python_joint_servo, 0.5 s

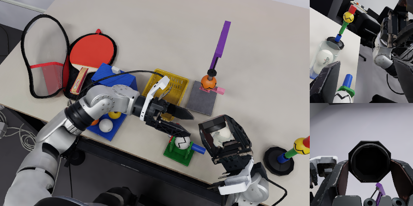R joints -24 -22 -1 20 22 -58 48, 291 -80 258, 26 73 63, 39 -67 63, 50. L joints -51 36 -29 17 -71 46 -44, 310 -28 168, 9 -99 -8, -83 -12 54, 67. Camera 74 -59 687, 43 21 -88, 44 -90 0
right.servo_j([-0.423, -0.388, -0.012, 0.350, 0.391, -1.004, 0.836])
right.gripper.move(0.050)
left.servo_j([-0.887, 0.622, -0.509, 0.297, -1.247, 0.799, -0.774])
left.gripper.move(0.067)

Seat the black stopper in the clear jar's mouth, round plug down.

right.servo_j([-0.433, -0.377, -0.009, 0.331, 0.358, -0.985, 0.819])
right.gripper.move(0.043)
left.servo_j([-0.991, 0.657, -0.464, 0.442, -1.374, 0.933, -0.990])
left.gripper.move(0.068)
